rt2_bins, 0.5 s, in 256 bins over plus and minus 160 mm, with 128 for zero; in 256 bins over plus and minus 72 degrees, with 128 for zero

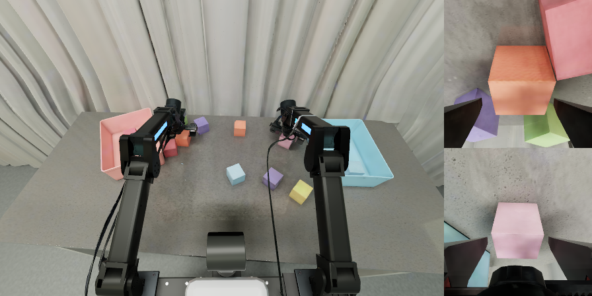R 593 -306 57, 36 -25 -90, 56 83 -1, 83. L 627 205 61, 44 -5 -90, 11 99 0, 84. Camera -1 2 759, 60 1 -80, -1 -100 -2

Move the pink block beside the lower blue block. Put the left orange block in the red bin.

0 128 128 125 128 128 128 218 128 128 124 128 128 128 200
